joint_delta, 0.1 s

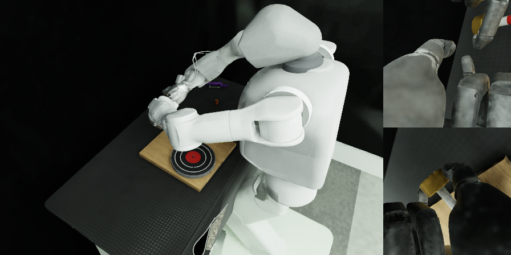R joints 96 -11 -63 48 -135 -47 -7, 591 -58 99, 60 16 -78, -10 -96 -27, 36, tips -45 -74 198, -41 -118 197, -21 -77 97, -3 -80 91, 17 -87 79. L joints 83 -21 -14 60 36 -25 -23, 583 13 144, 43 -87 -24, -10 22 -97, 18, tips -42 87 193, -41 112 193, -20 80 101, 0 82 92, 19 85 84. Camera -75 837 1086, 35 -61 -71, -86 -51 1

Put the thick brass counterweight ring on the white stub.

R502500498504500500497464 L500500500500500500500502r500500500
